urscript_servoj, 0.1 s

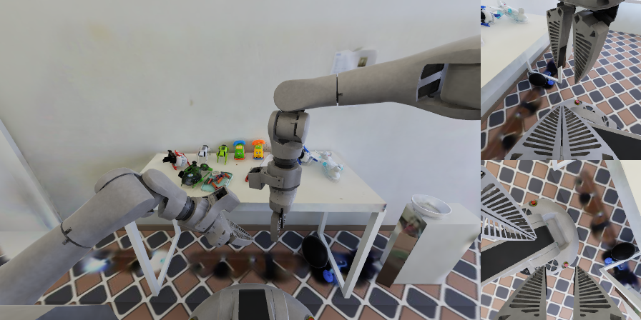R joints 18 -29 -107 -96 111 -78 -11, 190 -82 91, 0 0 -100, 89 -46 0, 52. L joints 71 46 23 -138 -20 71 -44, 170 8 76, 24 -62 -74, -93 -36 0, 0. Base. Camera -240 25 566, 89 1 -46, 0 -100 -2
servoj([0.3151, -0.5044, -1.8591, -1.6830, 1.9350, -1.3695, -0.1887]) # right
rq_move(144) # right
servoj([1.2377, 0.8040, 0.4051, -2.4085, -0.3473, 1.2382, -0.7741]) # left
rq_move(255) # left
set_base([0.000, 0.000, 0.0000])

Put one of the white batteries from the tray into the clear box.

rq_move(145) # right
set_base([0.010, 0.001, 0.0086])
